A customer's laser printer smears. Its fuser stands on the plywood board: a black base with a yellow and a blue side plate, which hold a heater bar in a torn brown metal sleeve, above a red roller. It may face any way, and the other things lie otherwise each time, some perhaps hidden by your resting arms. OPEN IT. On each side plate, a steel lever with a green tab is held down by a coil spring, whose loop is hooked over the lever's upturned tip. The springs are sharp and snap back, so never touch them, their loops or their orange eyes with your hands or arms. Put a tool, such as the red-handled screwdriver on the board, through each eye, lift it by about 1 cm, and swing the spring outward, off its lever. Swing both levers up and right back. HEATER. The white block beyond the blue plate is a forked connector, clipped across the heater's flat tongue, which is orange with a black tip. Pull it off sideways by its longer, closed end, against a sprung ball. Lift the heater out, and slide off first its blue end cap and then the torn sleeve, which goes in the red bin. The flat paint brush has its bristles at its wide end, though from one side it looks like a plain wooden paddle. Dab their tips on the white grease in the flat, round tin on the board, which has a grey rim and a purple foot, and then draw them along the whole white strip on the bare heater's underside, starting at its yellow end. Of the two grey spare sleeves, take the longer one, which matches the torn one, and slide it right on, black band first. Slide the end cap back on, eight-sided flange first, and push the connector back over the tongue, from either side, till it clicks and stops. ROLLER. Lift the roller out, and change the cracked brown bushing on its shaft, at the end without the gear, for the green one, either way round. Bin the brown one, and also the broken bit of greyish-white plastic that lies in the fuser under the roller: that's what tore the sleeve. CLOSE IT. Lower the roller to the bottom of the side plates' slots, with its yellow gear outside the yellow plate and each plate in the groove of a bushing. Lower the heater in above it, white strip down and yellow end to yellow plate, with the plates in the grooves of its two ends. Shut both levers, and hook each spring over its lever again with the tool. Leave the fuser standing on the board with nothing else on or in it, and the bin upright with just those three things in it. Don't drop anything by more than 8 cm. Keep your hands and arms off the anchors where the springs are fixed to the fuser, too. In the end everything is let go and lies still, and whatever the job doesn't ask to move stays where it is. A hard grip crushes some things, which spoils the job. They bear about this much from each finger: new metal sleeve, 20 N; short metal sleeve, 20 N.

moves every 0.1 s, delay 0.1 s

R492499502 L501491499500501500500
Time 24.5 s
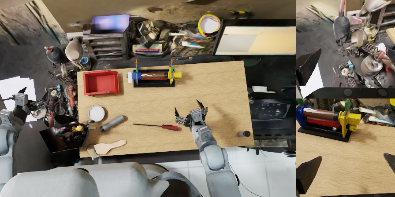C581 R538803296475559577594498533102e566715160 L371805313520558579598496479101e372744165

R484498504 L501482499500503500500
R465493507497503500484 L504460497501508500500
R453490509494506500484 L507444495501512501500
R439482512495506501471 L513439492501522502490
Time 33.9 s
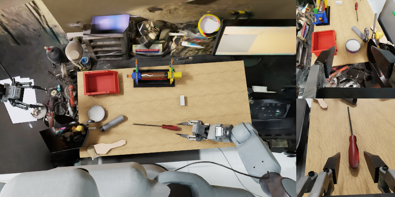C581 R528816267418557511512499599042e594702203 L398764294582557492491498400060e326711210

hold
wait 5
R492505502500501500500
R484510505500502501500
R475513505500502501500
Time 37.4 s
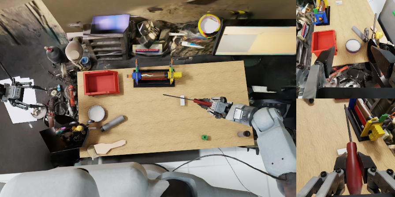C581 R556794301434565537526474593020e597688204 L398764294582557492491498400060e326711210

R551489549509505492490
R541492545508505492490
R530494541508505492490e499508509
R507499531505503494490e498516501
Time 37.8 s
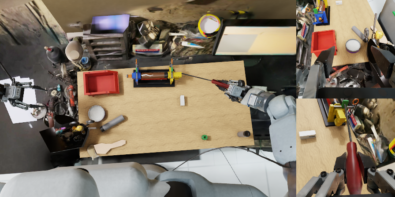C581 R573790320444567549528459587020e598688211 L398764294582557492491498400060e326711210

R488501526504503497490
R477501517
R473503510
R480503506
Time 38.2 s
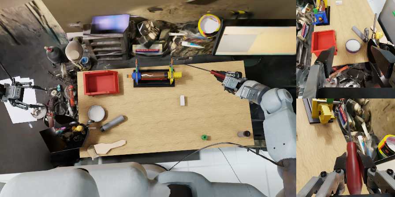C581 R567791327448568553529456585020e597693211 L398764294582557492491498400060e326711210

R486501504
R494500502
R496500500
hold
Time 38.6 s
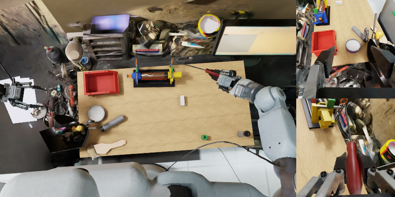C581 R564792328448567553529456585020e596695212 L398764294582557492491498400060e326711210

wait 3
R496502500498500501490
R494504501496500502490
R489503505497500502490
R487502507498500502490
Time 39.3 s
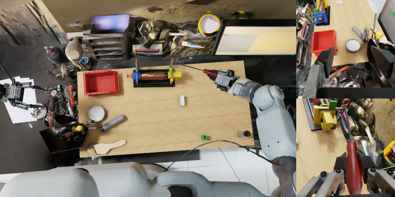C581 R562793329447568550529459586020e596697212 L398764294582557492491498400060e326711210

R476503508
R468504511
R467502511
R472500510
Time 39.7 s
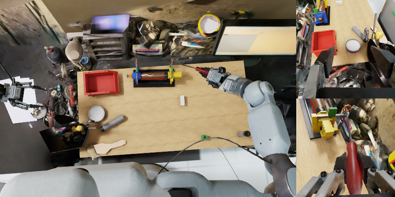C581 R551795332446568549530461587020e594704214 L398764294582557492491498400060e326711210

R483496507
R489493504
R496491502
R498488502
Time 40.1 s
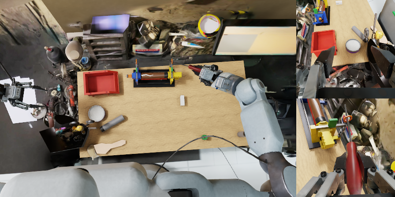C581 R546794334446568549530461587020e593707215 L398764294582557492491498400060e326711210

R499491509
R499496516
R499502520
R500505520
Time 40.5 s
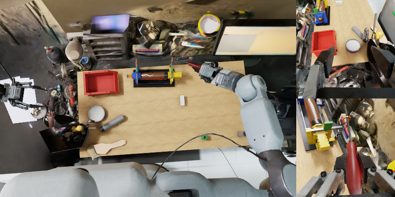C581 R545793338446568549529461587020e592709217 L398764294582557492491498400060e326711210

R507507517
R513508515
R523510511
R529511509
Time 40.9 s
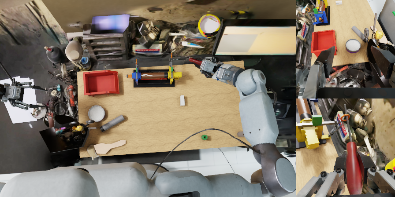C581 R548796343445568549529461587020e590715221 L398764294582557492491498400060e326711210

R536506501
R538500493
R528499485
R516503479
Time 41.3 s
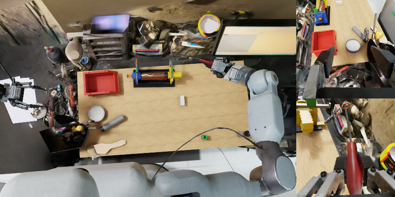C581 R561798342445568549530461587020e590715222 L398764294582557492491498400060e326711210

R504507467
R501508460
R499507467
R498505478
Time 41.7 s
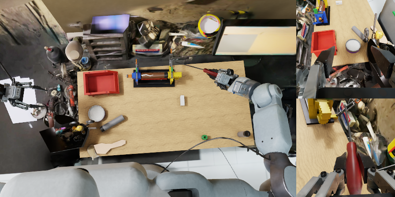C581 R563802328446568549530461587020e593707214 L398764294582557492491498400060e326711210

R499499492
R500499498
R500497502
R500497502
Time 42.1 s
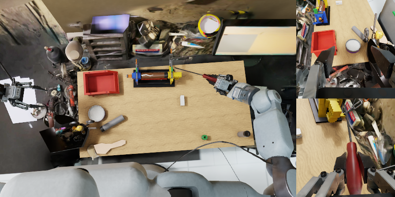C581 R563802325445568549530461587020e594704212 L398764294582557492491498400060e326711210

R500498502
R501498502
R501498502
R501498502
R501498502
R501498501
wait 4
R499499502499501500490
R497498503497502501490
R488499505
R481501506
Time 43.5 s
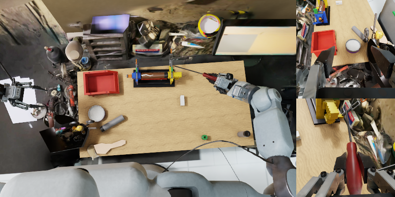C581 R562801327446569549532463587020e594705212 L398764294582557492491498400060e326711210

R479502505
R481501505
R488488503
R492475500
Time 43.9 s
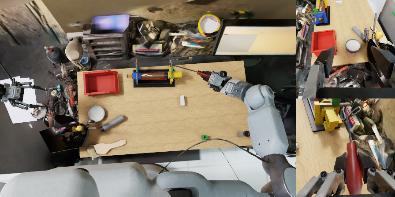C581 R556801329446569548532464588020e594705213 L398764294582557492491498400060e326711210

R497468494
R497469488
R497478483
R497484482
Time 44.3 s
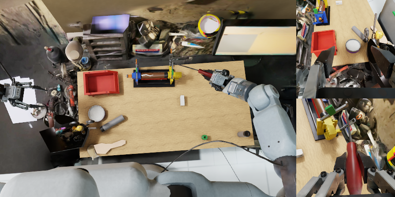C581 R556787326446568549532463587020e597691210 L398764294582557492491498400060e326711210

R497488477
R499486475
R499487474
R499490474
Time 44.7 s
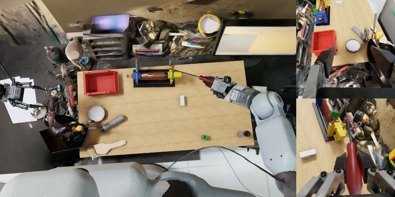C581 R555782316446569548532463588020e595692198 L398764294582557492491498400060e326711210

R498497473
R498500475
R499501481
R499501488
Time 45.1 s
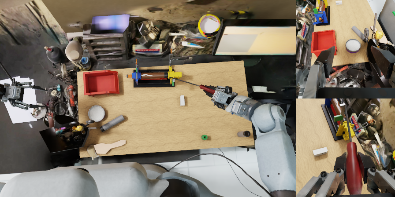C581 R555782307446569548532463587020e592695188 L398764294582557492491498400060e326711210

R506496496
R513492501
R528486508
R537482511500500499490
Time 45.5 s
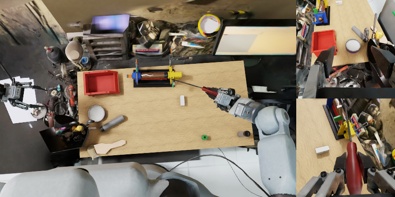C581 R560779306445568548531464588020e592695188 L398764294582557492491498400060e326711210

R527482520500497495490
R511485526499495493490
R485488537499491491490
R468493543499489490490
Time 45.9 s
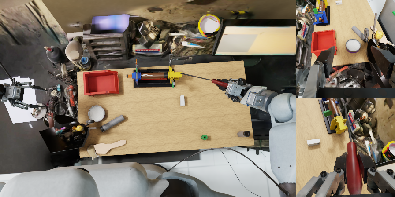C581 R565772317448574543522462590020e595688201 L398764294582557492491498400060e326711210

R454497544499488490490
R449501542498488490490
R446506536497487490490
R446510532497488490490
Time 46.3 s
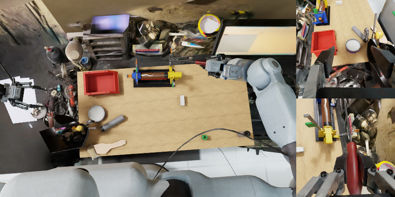C581 R543770337452581534500462592020e596672230 L398764294582557492491498400060e326711210

R455517519497492493490
R460518510498494495490
R471518502498497497490
R474513500
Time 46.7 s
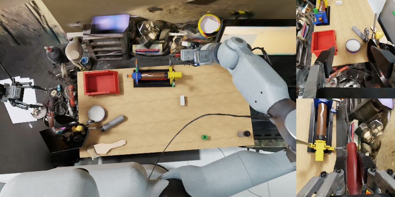C581 R526776343456585527489464593020e589662252 L398764294582557492491498400060e326711210

R485510498
R489506497
R495503500
R498501499
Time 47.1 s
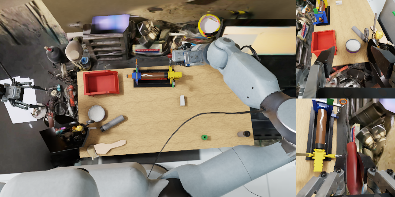C581 R521779342456586527488465593020e587661256 L398764294582557492491498400060e326711210

hold
hold
R498502499503500500490
R495504498505499500490
R489508496503499500490
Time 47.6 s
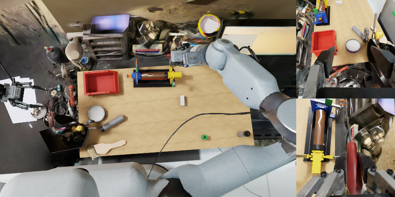C581 R520779343455584530488461591020e587662257 L398764294582557492491498400060e326711210

R486510496
R477513496
R470515498
R471514497
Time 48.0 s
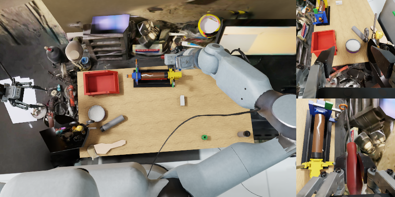C581 R513784343456584531488460591020e585662260 L398764294582557492491498400060e326711210

R477512498
R486505499
R491498498
R496493500
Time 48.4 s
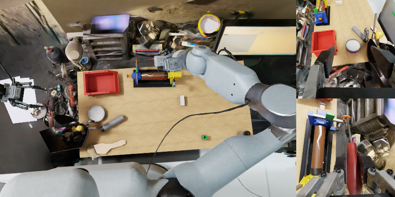C581 R505787342456584530488461591020e581663266 L398764294582557492491498400060e326711210

R497490501
R498492508
R498497514
R499502520
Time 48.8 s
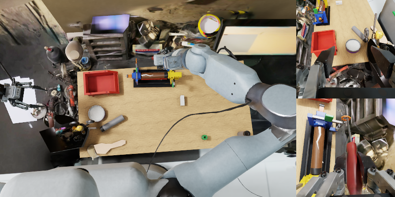C581 R505785343456585530488461591020e581662267 L398764294582557492491498400060e326711210

R500506521
R507507520
R513506520
R523503519
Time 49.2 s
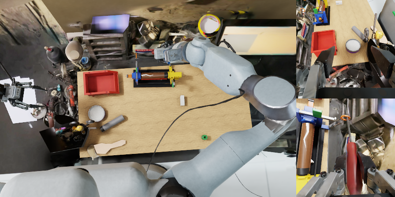C581 R507788351455584530487461591020e578664271 L398764294582557492491498400060e326711210

R529500518
R534494513
R538489507
R525493494
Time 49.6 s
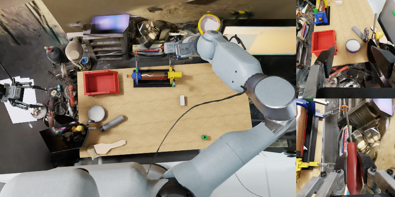C581 R518786355455584530487461591020e579664269 L398764294582557492491498400060e326711210

R512500484
R501508467
R500510459
R498508465
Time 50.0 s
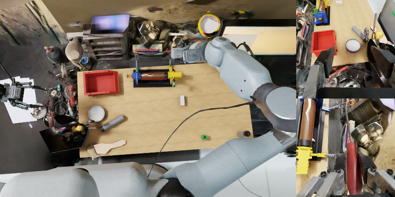C581 R522788345456584531488460591020e584664262 L398764294582557492491498400060e326711210

R497505477
R499501491
R501501496
hold
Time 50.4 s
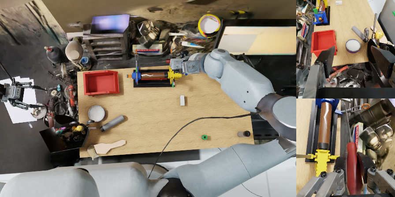C581 R521789340455584530488461591020e587664258 L398764294582557492491498400060e326711210

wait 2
R496503499
R491505499499499500490
R483509498
R480510500
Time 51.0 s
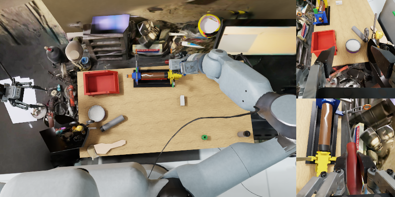C581 R518791339455584530487461591020e586664260 L398764294582557492491498400060e326711210

R484501499
R488492498
R493473495
R497459491
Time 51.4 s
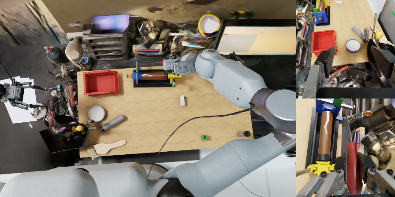C581 R514788338456585529487462591020e586663259 L398764294582557492491498400060e326711210

R497459479
R497464468
R496477463
R495486465
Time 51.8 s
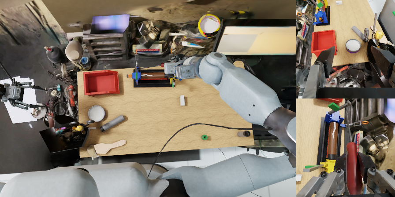C581 R514773328456585530487461591020e593663243 L398764294582557492491498400060e326711210

R497495467
R497499470
R497500479
R497500487
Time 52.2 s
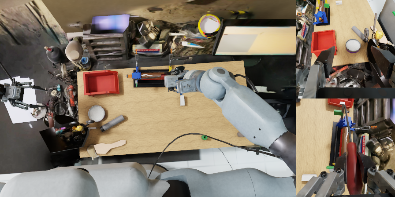C581 R514773317455584529487461591020e597669230 L398764294582557492491498400060e326711210

R504495498
R510491504
R518483514
R524478519
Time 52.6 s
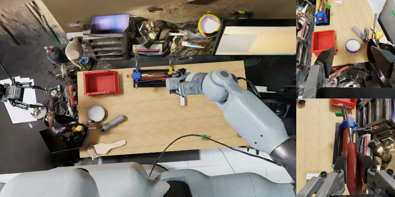C581 R516770316455585528486462592020e598672226 L398764294582557492491498400060e326711210

R518480515
R508483508
R501491502
R500496502
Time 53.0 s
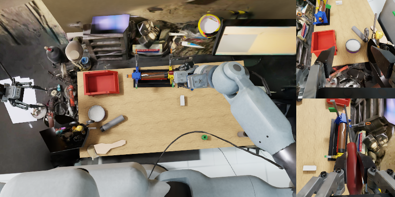C581 R521763321455584529487461591020e598675222 L398764294582557492491498400060e326711210

hold
hold
R500491499
R500483498
R498485490499501505490
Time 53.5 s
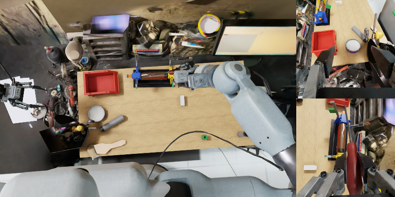C581 R522761320455585529487462592020e598678220 L398764294582557492491498400060e326711210

R497492481497503509490
R497513466494504513490
R496528457492505515490
R496544450490505515490
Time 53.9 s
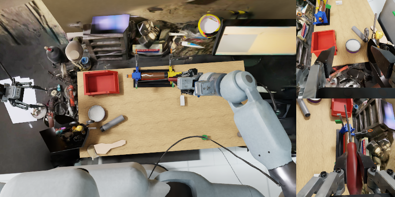C581 R520764307442578526498467595020e596692205 L398764294582557492491498400060e326711210

R496549449491504513490
R498553450491504512490
R498554451491504512490
R499557453489504512490
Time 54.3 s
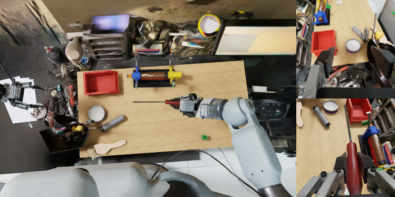C581 R518783287429568521508479597020e591702191 L398764294582557492491498400060e326711210

R500559454489503512490
R501559464490503511490
R501559471490503510490
R502549483494502506490
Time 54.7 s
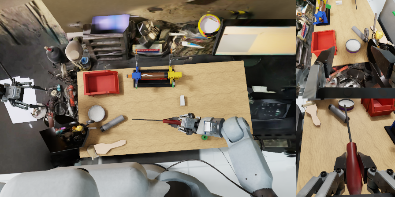C581 R517807272419557514513494599020e587710188 L398764294582557492491498400060e326711210

R503540492497501502490
R502530498
R501526499
R501519499
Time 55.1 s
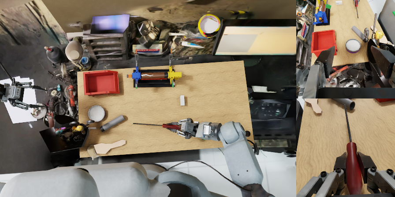C581 R517820270418556514514496599020e583720191 L398764294582557492491498400060e326711210

R501513499
R501506499499500500516
R500502499499500500516
R500501499500500500513
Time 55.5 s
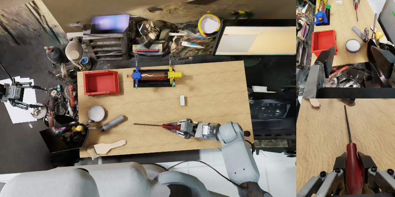C581 R517823270418556513514497599031e581723191 L398764294582557492491498400060e326711210

hold
hold
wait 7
R507495499
R514490497
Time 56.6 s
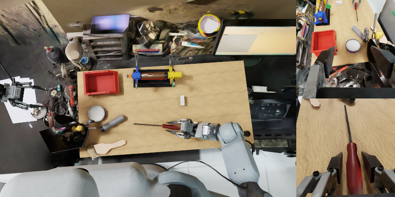C581 R518823269418556513514497599034e582721191 L398764294582557492491498400060e326711210

R527481497499500499500
R534475497
R535471511500499496500e514475503
R533469523499498493500e514477510
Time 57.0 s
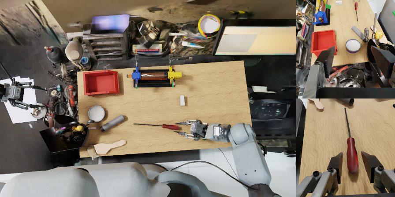C581 R528816268419557513515499599034e587714192 L398764294582557492491498400060e326711210

R525466546500496490505
R519468558500495488505
R511468566501495490506
R508472565501495490500
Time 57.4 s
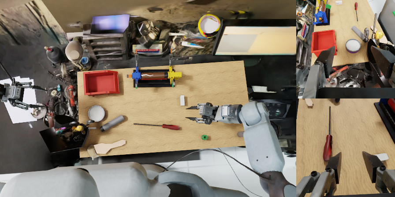C581 R539802290429570507509499600039e592708205 L398764294582557492491498400060e326711210

R507477564501496490500
R505479563500497491500e495512550
R500484561500497491500e490514554
R499488559500496490500
